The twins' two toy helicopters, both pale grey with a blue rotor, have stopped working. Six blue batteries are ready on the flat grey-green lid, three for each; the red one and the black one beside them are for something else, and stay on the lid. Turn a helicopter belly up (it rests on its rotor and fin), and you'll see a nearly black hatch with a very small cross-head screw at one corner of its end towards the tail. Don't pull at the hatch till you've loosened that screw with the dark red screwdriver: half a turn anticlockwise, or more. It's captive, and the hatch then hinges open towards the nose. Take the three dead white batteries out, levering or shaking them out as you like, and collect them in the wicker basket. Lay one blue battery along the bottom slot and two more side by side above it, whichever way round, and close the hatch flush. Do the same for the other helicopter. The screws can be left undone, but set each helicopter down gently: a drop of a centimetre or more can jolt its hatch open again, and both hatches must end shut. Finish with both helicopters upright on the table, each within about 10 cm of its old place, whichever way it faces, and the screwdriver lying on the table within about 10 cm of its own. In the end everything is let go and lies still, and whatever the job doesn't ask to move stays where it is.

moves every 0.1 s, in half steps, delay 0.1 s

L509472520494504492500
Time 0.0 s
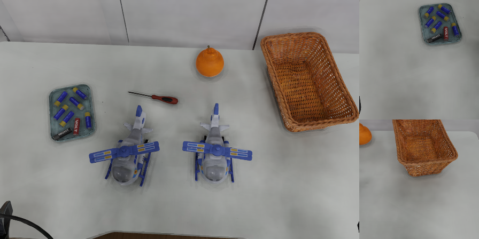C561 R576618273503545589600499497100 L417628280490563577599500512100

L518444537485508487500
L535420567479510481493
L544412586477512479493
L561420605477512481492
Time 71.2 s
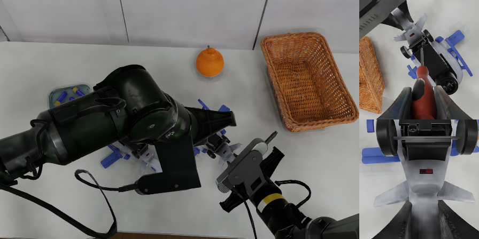C561 R529668316468555578566454559016 L507626312535589530407537496017

R498478506506502506490
R498478506506502506490
R498478504506502506490
R498482504506502506490
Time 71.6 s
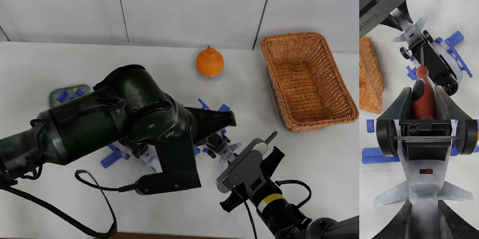C561 R529666316468553578567454558016 L507626312535589530407538496017

R500488504
R500492504
R500494502
hold
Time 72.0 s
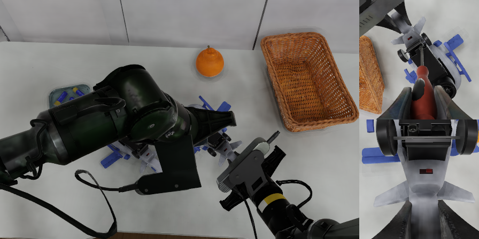C561 R529665317468552579568454557016 L507626312535589530407538496017

hold
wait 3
L502498502
L504498506
L504502506
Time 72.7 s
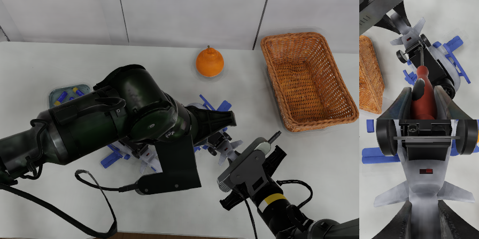C561 R529665317468551580568454557016 L508626312535589530408538496017

L504504506
L502504504
hold
hold
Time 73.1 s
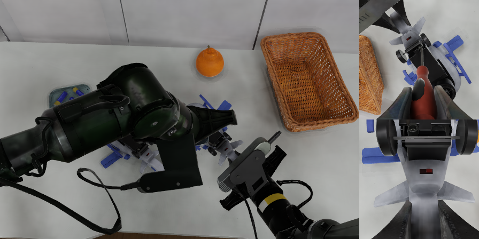C561 R529665317468551580568454557016 L508626313534589530407537495017

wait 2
L502494500
L504492500
L504496500
L502502500
L498506500
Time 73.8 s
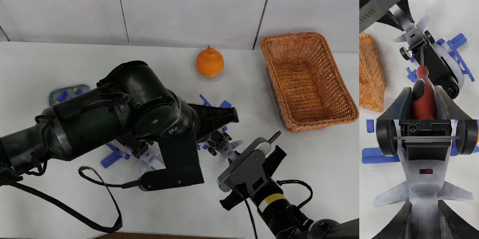C561 R529665317468551580568454557016 L508626313535589530408538496017

L498504500
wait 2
L496502496
L492502494
L494504496
L496506498
hold
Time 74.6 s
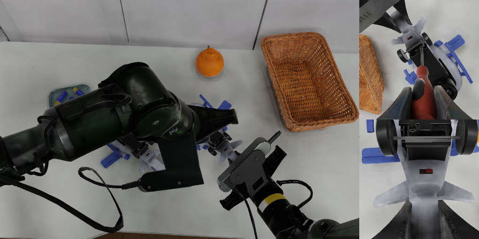C561 R529665317468551580568454557016 L508626313534589530407537495017

hold
L496500498
L496502498
hold
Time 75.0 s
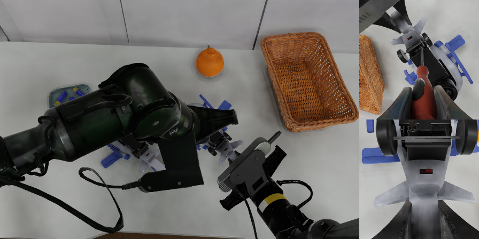C561 R529665317468551580568454557016 L508627313535589530407537496017

hold
hold
hold
hold
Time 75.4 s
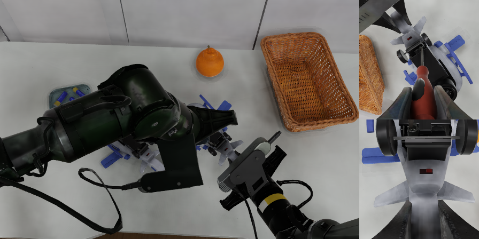C561 R529665317468551580568454557016 L508627313535589530408538496017

hold
L500502502
L502504504
L502504502
L502504502
L504504502
L504504502
L502504502
L502504502
L502504502
L502504502
L502504502
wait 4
L502502500
L502506502
L502508502
L504508502
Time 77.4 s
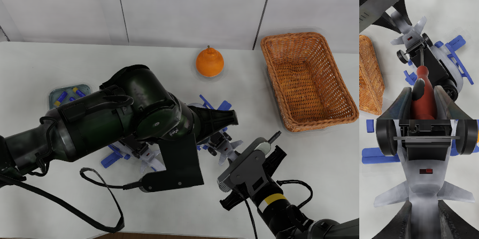C561 R529665317468551580568454557016 L509628313535589530408538496017

L502508502
L502508502
L502506502496488496490
L502506502490474492490
L502506502483460487490
L502506502481450485490
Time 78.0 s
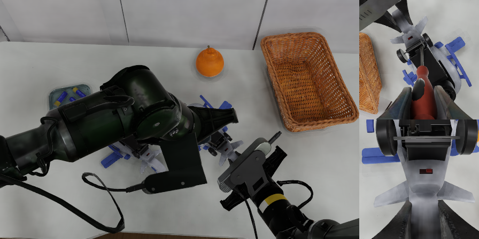C561 R529665317468552580568454557016 L509628313535589530410540485017

L500504502479446483490
L500504502479444481490
L500504502477440479490
R498498502 L500502502475436477490
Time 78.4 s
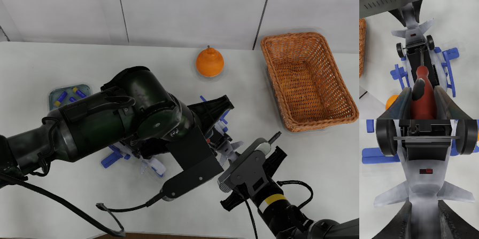C561 R530666316468552579568455557016 L509629313534589530423544455017

R496496502 L500500502469416471490
R498494502 L500500502460398466490
R498494504 L500498502454384460490
R498494502 L498498504452378458490
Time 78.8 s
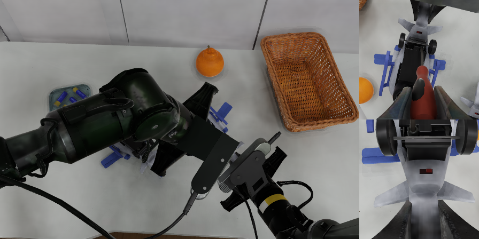C561 R530666316469552579568455557016 L508629314533590529464541416017

R498496502 L500498504456386460490
R496496502 L500498504460394464490
R498496502 L500498504464400466490
R498496502 L500498504465402468490
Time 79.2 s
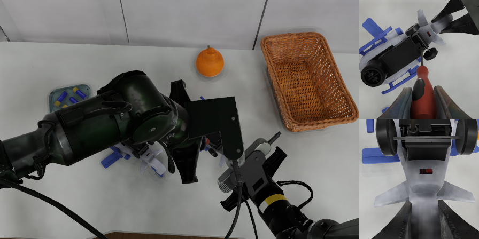C561 R530666316469552579568455557016 L507629313532590528528519406017

R498496502 L500498504460392464490
R498496502 L500498506458384460490
R498496502 L500498506456382460490
R498496500 L498498506458384462490
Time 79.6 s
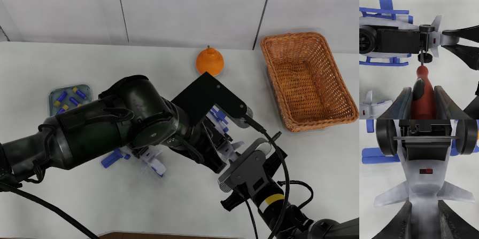C561 R530666317469552579569455557016 L507630312532591527579490440017

R496498500 L498498506462396466490
R496498500 L498498506465404470490
L496500506463400470490
L496500506458392466490
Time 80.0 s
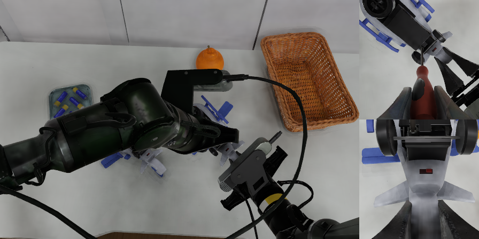C561 R530665317469552580569455556016 L507629312533590527594466496017

L498500506458390466490
L498502506459394468490
L498502506465410474490
L498504506471424479490
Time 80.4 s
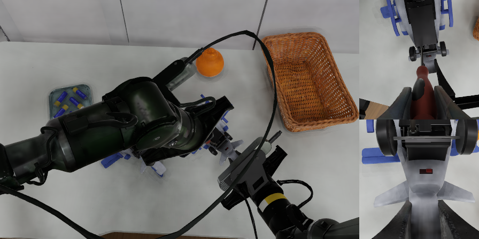C561 R530665317469551580569454556016 L508629311535590526571456556017

L498504506479444485490
L498504504485458489490
L498504504492476494490
L498504504496486498490
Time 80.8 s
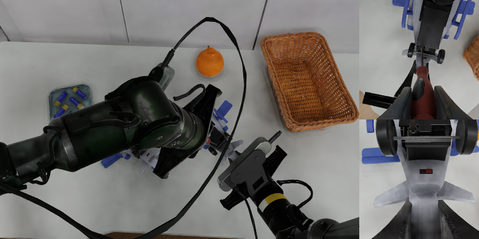C561 R530665317469551580569454556016 L508629311535590527550458576017

L498504504502504506490
L498504504508518510490
L496498500508520510490
L494490498508516508490
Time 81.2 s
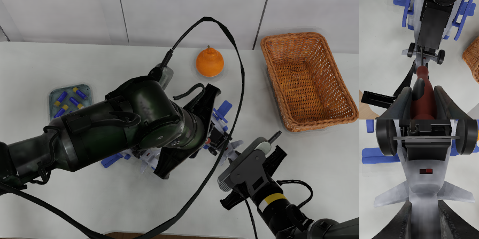C561 R530665317469551580569454557016 L508629311535590527554458573017

L490482496506508506490
L486472495504504504490
L486474497
R506502500 L488478499
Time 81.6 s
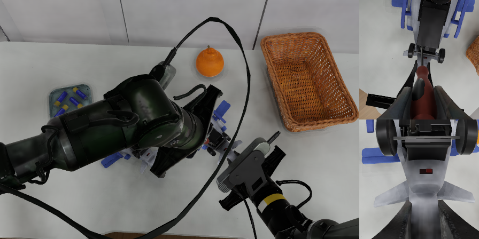C561 R528665317467550580568454557016 L507628311534590526556458571017

R508506500 L492482498
R508506500 L494484500
R506506500 L494486500
R506506500 L494486500
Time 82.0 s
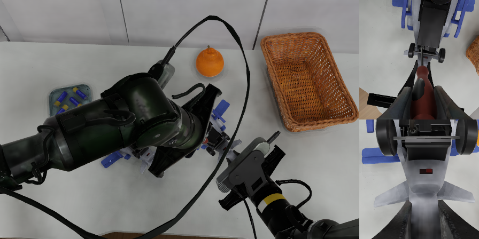C561 R528664317467550580568454557016 L507627311534590526557458571017

R506506500 L494486500
R506506500 L498490500
R504506500 L500496500
R504506500 L500500500
